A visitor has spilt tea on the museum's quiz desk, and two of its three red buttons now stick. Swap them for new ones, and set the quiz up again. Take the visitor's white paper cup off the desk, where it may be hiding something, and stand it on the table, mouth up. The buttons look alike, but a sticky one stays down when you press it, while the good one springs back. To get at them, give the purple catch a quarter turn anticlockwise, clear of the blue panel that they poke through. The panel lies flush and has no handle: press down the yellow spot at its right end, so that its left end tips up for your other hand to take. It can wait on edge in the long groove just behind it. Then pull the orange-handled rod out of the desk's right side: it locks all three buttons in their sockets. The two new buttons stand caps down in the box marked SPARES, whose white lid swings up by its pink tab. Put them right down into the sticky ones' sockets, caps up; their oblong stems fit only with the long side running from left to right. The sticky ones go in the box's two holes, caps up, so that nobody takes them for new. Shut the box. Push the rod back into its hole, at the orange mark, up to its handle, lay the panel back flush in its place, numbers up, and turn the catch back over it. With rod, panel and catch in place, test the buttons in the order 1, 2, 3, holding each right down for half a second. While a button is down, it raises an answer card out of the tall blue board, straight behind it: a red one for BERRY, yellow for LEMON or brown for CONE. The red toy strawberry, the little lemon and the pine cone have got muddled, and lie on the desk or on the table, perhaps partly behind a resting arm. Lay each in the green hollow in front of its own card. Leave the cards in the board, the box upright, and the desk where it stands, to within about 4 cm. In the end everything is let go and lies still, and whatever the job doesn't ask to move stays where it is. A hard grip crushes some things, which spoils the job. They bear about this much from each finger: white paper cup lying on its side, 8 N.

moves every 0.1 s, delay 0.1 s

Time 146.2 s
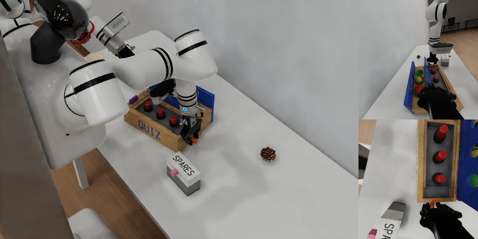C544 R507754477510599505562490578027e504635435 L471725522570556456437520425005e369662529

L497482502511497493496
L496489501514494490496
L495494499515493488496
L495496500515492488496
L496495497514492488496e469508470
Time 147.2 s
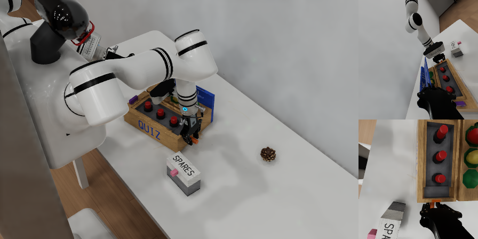C544 R507754477510599505562490578027e504635435 L467715518591541493462574444005e343668503

L495499495515495492496
L495501495516496492496
R500493500503500505500 L493505491515499493496
R500486500505500510500 L493508491515501495496
R504479498507501513500 L492513490515504496496
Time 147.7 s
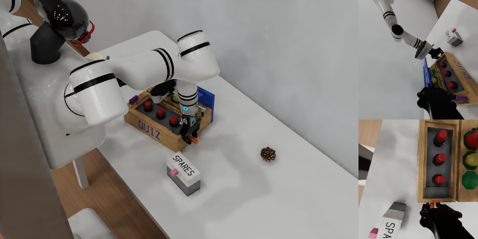C544 R505752478505600507561491578027e506634432 L464717514596529506474592473005e344676478

R505476497507501515500 L492516490515506497496
R506485495504502510500 L496511495507503498496
R505490498503503508500 L498509495505504499496e500501507
R498489502504501509500 L496510496508506499496e499501512
R500488503504502508500 L494513496507506500496
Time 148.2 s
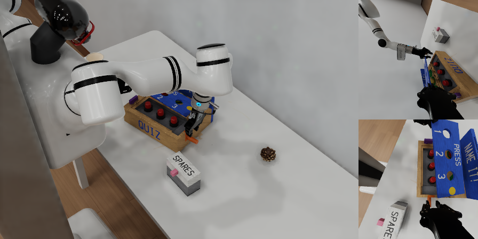C544 R506743478485597517562496578027e514634420 L462723509597525502476597495005e348678472

R500492500502501507500 L496509498505504500496
R498494502502501506500 L498506498504503500496
R498497504502501504500 L499505499504503499496
R496497505501500504500 L499505499503503499496
R495497505501500504500 L499504499503503499496e499500511
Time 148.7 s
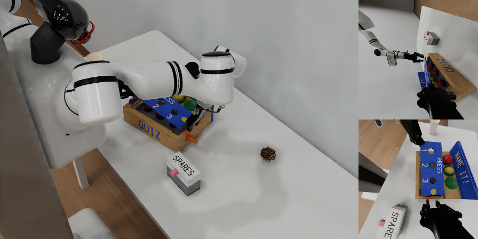C544 R505739480475594522563499577027e516636416 L459728507597525496475597507005e349679476

R494497505501500504500 L499503499503503499496e498499511
R495498503501500503500 L498504501
R497500502 L499502502
R498501500 L500499502
L500499503
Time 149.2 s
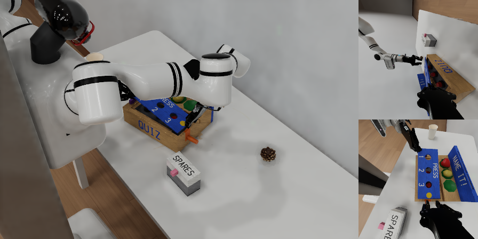C544 R504738482471593523564500577027e515637416 L459729506597524493476597510005e349679479

R498501500 L500499503
L500499503
L500500502
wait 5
R500500500500500500472 L499502500
R500500500500500500472 L498505499
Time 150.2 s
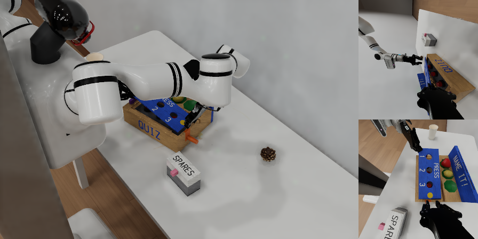C544 R504738482471593523563500577022e515637417 L459729507597524494476597510005e349679479

R500500500500500500484 L499507499
L501507498
L502506499
L503505501e502501509
R494500505 L503503501500501499496e502501510
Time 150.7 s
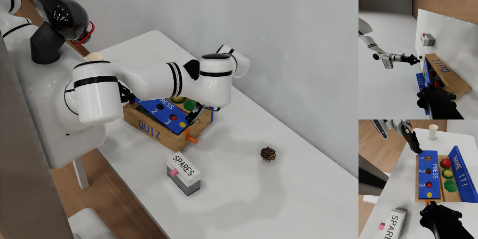C544 R504738482471593523563500577000e515637417 L459732507597524494477597510005e350680479

R488501510 L501502502501501499496
R488500510 L501501501
R490502508 L501502499501501498496
R493504507 L501503499502501498496
R493504507 L501503498501501498496
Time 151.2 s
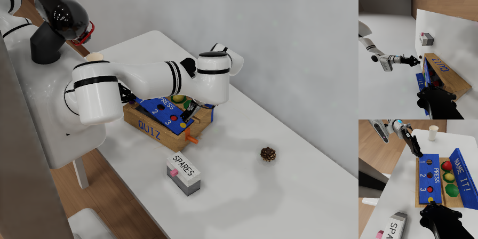C544 R499739485471593523564501577000e514638419 L459734508597523493478597513005e352681482

R496502505 L502501498
R497503504 L501501498501501498496
R497505504 L501501497
R497506504 L500501497e499499505
R497505503 L500501497e498499505
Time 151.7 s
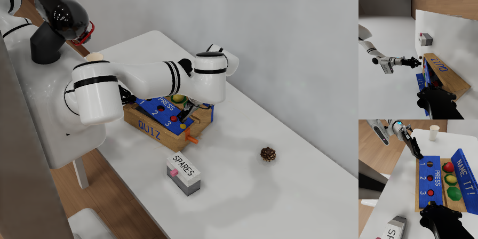C544 R497741487471593523564501577000e512639421 L459735507598520493481597515005e354682483

R499503502 L499502500
hold
hold
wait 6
R500503500
R500506500
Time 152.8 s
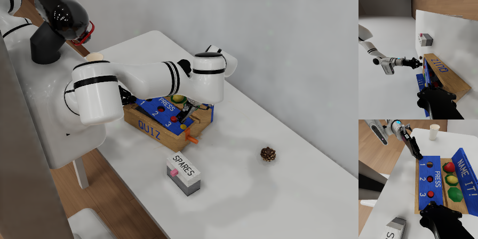C544 R496743488471593523564500577000e512640422 L459735507598520492481597515005e353682484

R500507499
R500508498
R500506499
R499506499
R499507499
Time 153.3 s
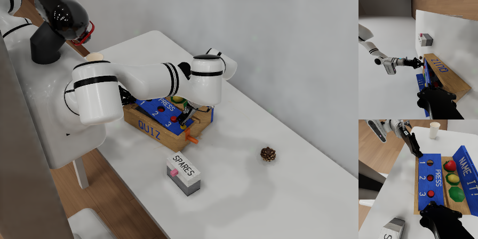C544 R497745488471593523563500577000e511642423 L459735507598520492481597515005e353682484

R500505499
R500502499
hold
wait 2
L500499500501500499514
L500499500501500499514
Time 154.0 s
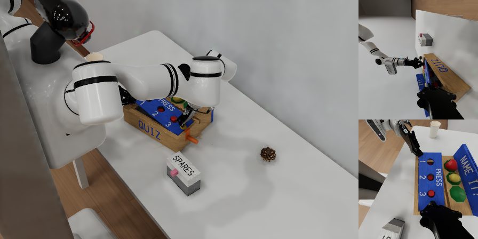C544 R497747488471593523563500577000e510643423 L459735507598520492481597515005e353682484

L500500500500500500511
hold
hold
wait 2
L489497501
L478494502
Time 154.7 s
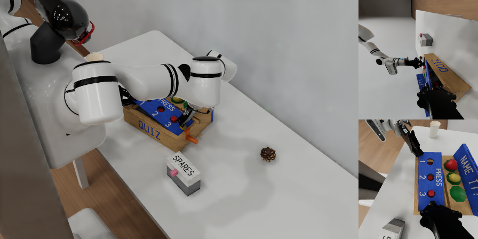C544 R497747488471593524564500577000e510644423 L459735507598520492482597516017e353681484

L472494503
L472494504
L471491510500503501500
L470489518501506501500
L479493516502505501500
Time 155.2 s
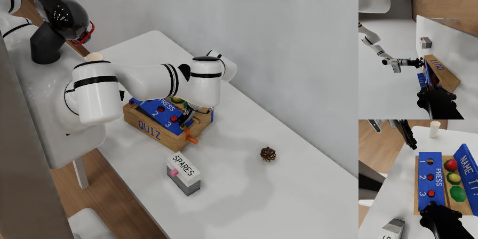C544 R497747488471593524564500577000e510644423 L446731509597520489482597516017e346677485

L480492515501506501500
L475489517501507501500
L470486524502508502500
L482491514501505501500e496488524
R500499500 L483492514501505501500
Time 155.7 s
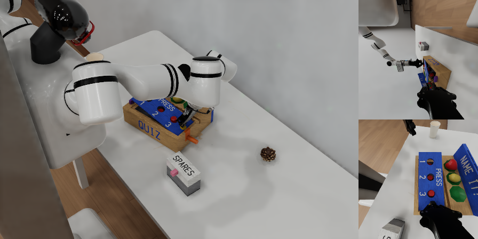C544 R497747488471593524564500577000e510644423 L435726517595522479482596520017e344672498

R500498500 L478491515501507501500
R500497500 L484492515502504501500
R500497500 L496495506
R500497500
R500497501
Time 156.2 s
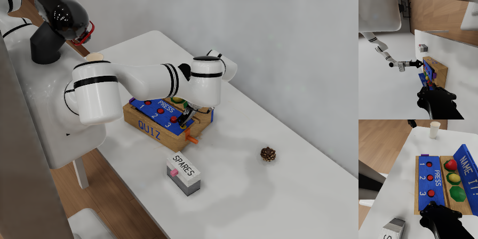C544 R497746487471593523564500577000e511643423 L429723521594523474483596523017e344668506

R500496501 L498501501
R500495501
R500486501
R501477502
R498477506
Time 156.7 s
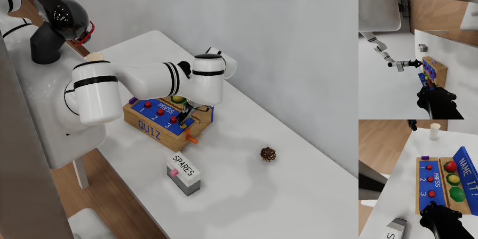C544 R496743487470593523564501577000e512641422 L429723522594523474483596523017e344668506

R495482509
R492486510
R494488509
R497492506
R497495505
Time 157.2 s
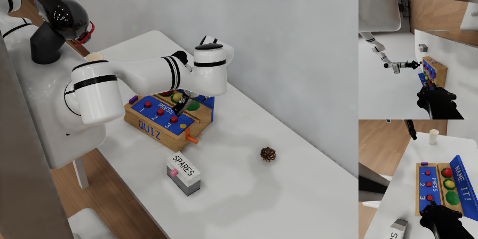C544 R494736489471593523563501577000e512635423 L429723522594523474483596522017e344668506

R495496506
R494496507
R493497507
R493497508
R494498506
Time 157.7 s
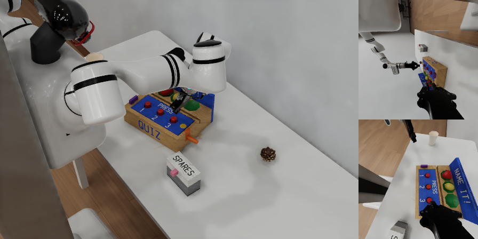C544 R491734491471593523564501577000e512634424 L429723522594523474483596522017e344668506

R497498504
R499499503
R500499503
R499499503
R499499502
hold
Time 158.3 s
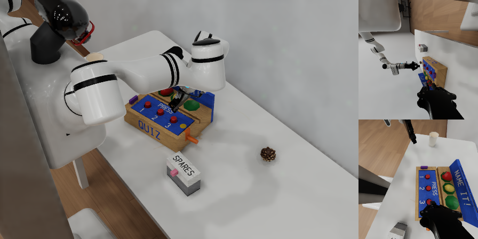C544 R490734492471593523563501577000e511634425 L429723522594523474483596522017e344668506

hold
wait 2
R493501506505502502500
R486503511510505504500
R481505513513508506500
R479506516514509507500
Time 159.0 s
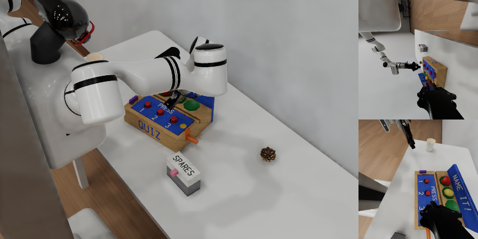C544 R486734496469589533567496574000e513636422 L429723522594523474483596522017e344668506

R475506518514510508500
R472506519514511509500
R468505520511511508500
R468504520507512508500e492498520
R471499521506508506500e489490529
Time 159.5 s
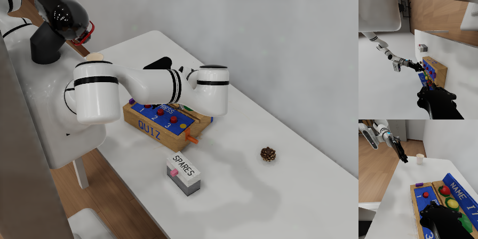C544 R474738506468575557581491557000e513643418 L429723522594523474483596522017e344668506

R472495525502509504500
R471496526498511503500
R466491529498508501500e451465562
R466492528494509500500e439466556
R465493526491509498500
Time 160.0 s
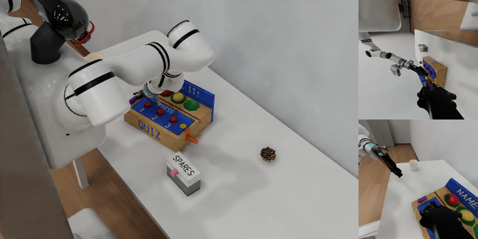C544 R462738516475575562592498539000e498631440 L429723522594523474483596522017e344668506

R473494520494506498500
R478497513494503498500
R483500511492506498500
R487497510496503498500
R492499502
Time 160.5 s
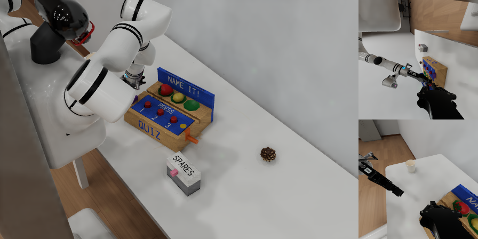C544 R451735525485582555596500527000e474621454 L429723522594523474483596522017e344668506

R499510498
R500518499
R499523497
R499522497
R507514494
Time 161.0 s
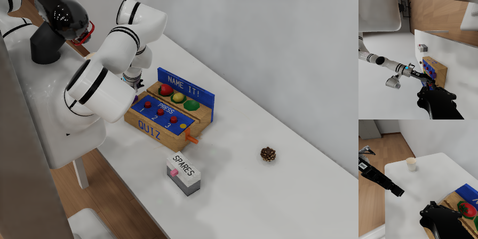C544 R450741526485583554596499527000e472625454 L429723522594523474483596522017e344668506

R514506491
R516501492
R514499495
R510500494
R509500494
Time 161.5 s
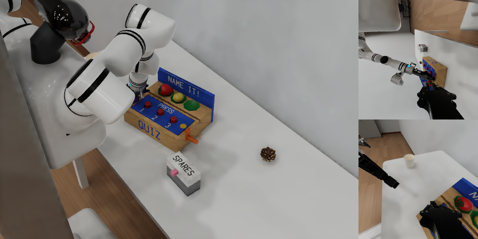C544 R456743522485583554596499528000e477628453 L429723522594523474483596522017e344668506

R506500495
R503500495
R501500493
R501501492
R501500492
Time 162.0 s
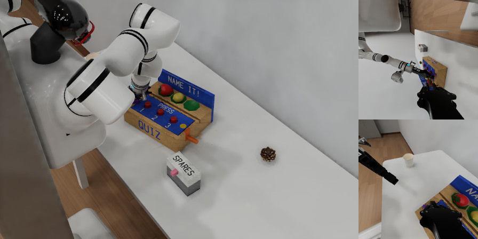C544 R457743520485583554596500527000e479627452 L429723522594523474483596522017e344668506

R500500496
hold
hold
hold
R502490501
R503480503
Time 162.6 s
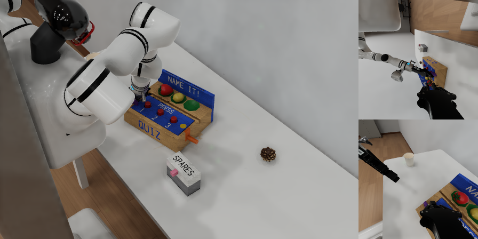C544 R457743518485583554596500527000e480626452 L429723522594523474483596522017e344668506

R513483498
R521492490
R523499485
R520499488
R514499493
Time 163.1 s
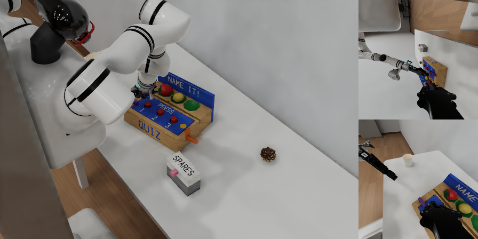C544 R464738515485583554596500528000e486621449 L429723522594523474483596522017e344668506

R507504497
R502509500
R500510500
R499509499
R500508499
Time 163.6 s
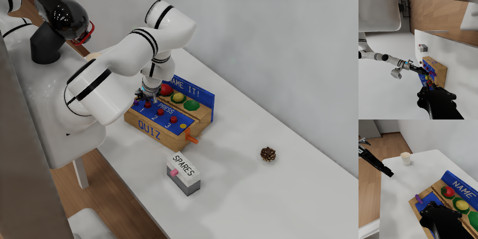C544 R466741514485583554596500527000e489624448 L429723522594523474483596522017e344668506

R500509499
R500509499
R499508498
R499506498
R499504498
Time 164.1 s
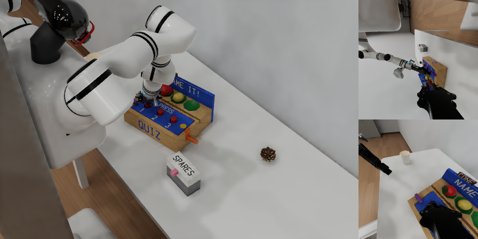C544 R466744514485582555596500527000e489627448 L429723522594523474483596522017e344668506

R499503498
R499502498
R499502498
R500502498
R500501498
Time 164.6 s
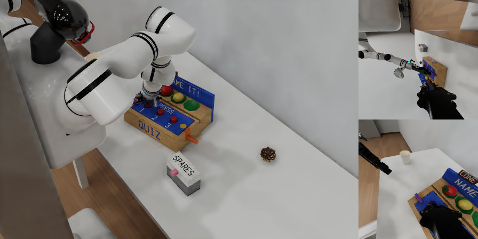C544 R466744514485582555596499527000e489627448 L429723522594523474483596522017e344668506

R500501499
hold
R500501498
R500501498
hold
R500489498
R500478498
R513480492
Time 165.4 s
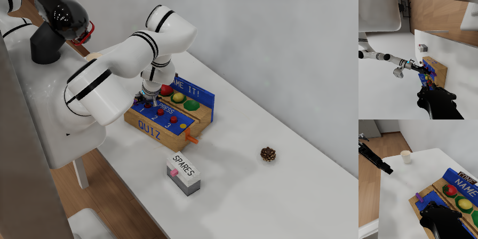C544 R466742513485583554596500528000e490626447 L429723522594523474483596522017e344668506

R524489485
R523496487
R520496489
R519496489
R519497489
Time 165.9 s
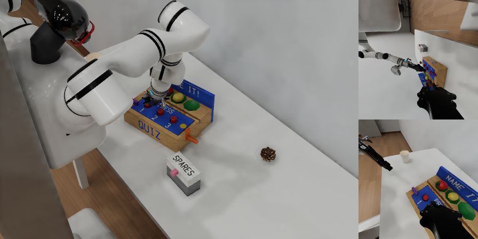C544 R474739506484583554596500528000e497621442 L429723522594523474483596522017e344668506

R513497494
R506503498
R502507501
R500508501
R499507501
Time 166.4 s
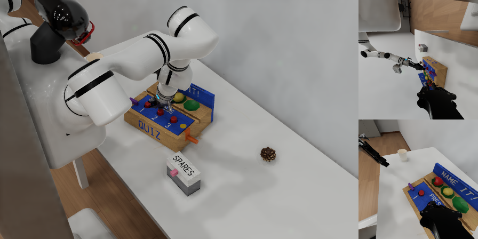C544 R478740503485583554596500527000e501623438 L429723522594523474483596522017e344668506

R500507502
R501507502
R500507501
R500505501
R500503501
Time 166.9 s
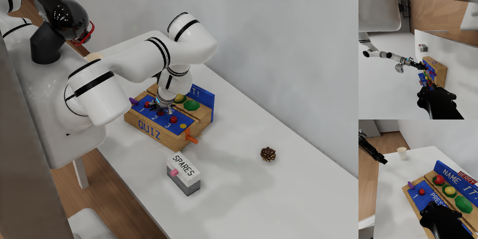C544 R478744504485583554596500527000e501627438 L429723522594523474483596522017e344668506

hold
hold
hold
hold
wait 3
R500489500
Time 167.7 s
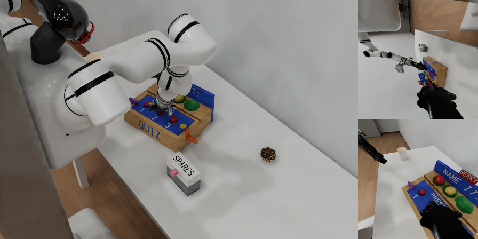C544 R478744504485583554596500527000e502627438 L429723522594523474483596522017e344668506

R500478500
R513481492
R526490484
R524497485
R521497487
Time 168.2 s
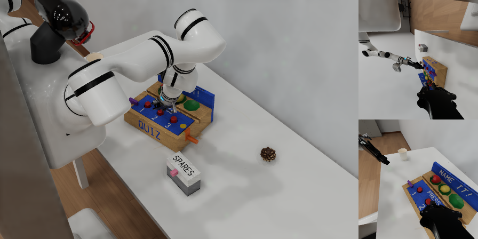C544 R482739500484583554596500528000e506622433 L429723522594523474483596522017e344668506

R518496488
R520498487
R513498492
R507504497
R502508500
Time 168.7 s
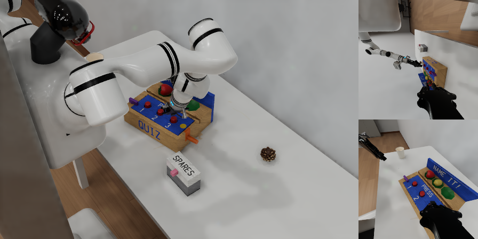C544 R489739494485583554596500528000e512623425 L429723522594523474483596522017e344668506

R501509500
R500507501
R501506502
R500507502
R500507501
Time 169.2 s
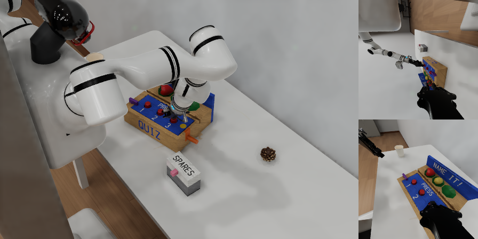C544 R490743494485583554596500527000e512627425 L429723522594523474483596522017e344668506

R500505501
R500503500
hold
hold
hold
